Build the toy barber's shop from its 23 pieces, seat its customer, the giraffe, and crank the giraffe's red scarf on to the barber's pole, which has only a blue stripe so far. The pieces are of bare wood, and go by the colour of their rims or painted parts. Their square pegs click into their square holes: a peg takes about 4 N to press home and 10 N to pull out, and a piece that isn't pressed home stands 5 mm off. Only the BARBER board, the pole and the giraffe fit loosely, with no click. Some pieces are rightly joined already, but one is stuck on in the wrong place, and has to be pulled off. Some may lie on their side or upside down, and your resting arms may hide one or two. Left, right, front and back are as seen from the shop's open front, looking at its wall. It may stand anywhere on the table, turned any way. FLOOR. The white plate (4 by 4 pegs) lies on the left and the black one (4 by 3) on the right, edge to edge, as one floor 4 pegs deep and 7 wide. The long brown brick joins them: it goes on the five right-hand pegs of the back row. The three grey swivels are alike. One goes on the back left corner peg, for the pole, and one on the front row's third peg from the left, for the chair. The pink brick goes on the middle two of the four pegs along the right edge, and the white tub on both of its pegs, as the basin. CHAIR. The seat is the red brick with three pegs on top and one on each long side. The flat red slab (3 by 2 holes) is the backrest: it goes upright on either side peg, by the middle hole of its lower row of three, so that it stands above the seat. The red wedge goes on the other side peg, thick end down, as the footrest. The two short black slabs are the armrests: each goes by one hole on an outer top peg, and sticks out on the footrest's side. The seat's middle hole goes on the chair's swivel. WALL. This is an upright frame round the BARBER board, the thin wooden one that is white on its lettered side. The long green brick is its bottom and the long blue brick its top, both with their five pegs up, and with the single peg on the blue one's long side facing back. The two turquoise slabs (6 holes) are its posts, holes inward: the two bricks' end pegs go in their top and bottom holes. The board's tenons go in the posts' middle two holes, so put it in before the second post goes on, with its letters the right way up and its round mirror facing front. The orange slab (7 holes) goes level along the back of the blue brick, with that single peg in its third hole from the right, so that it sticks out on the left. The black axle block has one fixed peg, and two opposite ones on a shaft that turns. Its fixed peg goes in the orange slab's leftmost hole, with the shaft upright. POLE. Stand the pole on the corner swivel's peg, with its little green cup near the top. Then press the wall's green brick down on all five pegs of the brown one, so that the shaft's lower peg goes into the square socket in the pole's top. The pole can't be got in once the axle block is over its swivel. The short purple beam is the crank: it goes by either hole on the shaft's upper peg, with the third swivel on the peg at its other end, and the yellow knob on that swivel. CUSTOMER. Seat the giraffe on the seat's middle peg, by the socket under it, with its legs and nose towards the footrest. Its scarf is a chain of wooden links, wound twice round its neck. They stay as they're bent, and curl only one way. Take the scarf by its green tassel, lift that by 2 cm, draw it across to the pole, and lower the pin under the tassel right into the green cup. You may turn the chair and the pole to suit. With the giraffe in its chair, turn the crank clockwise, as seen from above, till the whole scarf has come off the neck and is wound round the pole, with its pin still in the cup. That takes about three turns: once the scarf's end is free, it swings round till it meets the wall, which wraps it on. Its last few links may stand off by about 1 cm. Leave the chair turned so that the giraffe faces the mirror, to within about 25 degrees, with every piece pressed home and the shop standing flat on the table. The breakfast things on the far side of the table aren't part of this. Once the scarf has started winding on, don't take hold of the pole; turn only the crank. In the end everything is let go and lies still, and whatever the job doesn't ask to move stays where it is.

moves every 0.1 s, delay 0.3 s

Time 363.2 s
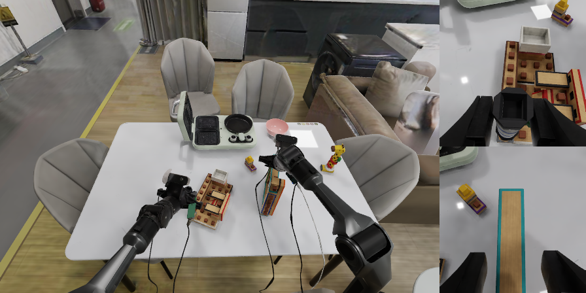C547 R563664380512582555597501476043 L480671353527563572595497468027

L500506498
L500507499
L500507499
L500505499
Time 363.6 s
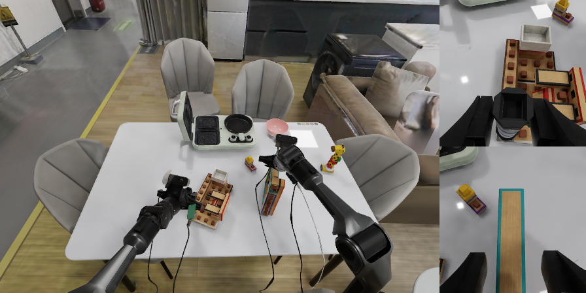C547 R563664380512582555597501476043 L480672353527563572595497468027

L500503499
L500502499
hold
hold
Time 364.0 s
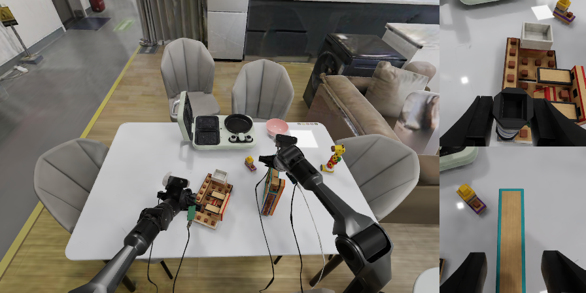C547 R563664380512582555597501476043 L479674353527563573595497468027

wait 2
L500501500500500500514
L500500500500500500513
L500500500500500500508
hold
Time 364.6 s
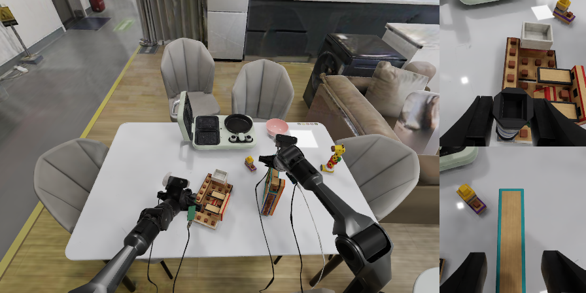C547 R563664380512582555597501476043 L479674353527563573595497468029

L498495495
L496491490
L493485483
L491481477
L491482477
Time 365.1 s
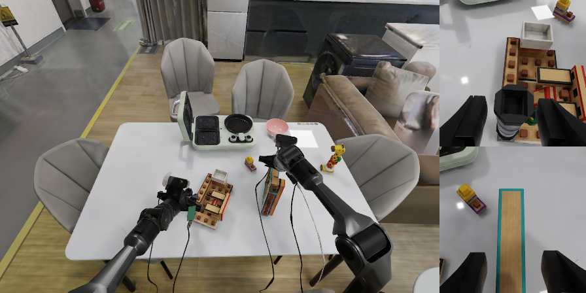C547 R563664380512582555597501476043 L479674352527563573595497468039

L491485479
L494492487
L496497493
L497499497
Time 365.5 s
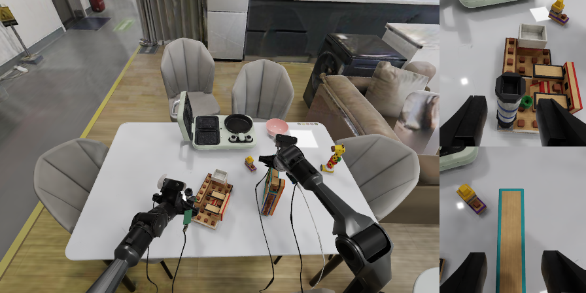C547 R563664380512582555597501476043 L478668346528562573594497467039

L498499498
L498499498
L499499498
L499499498
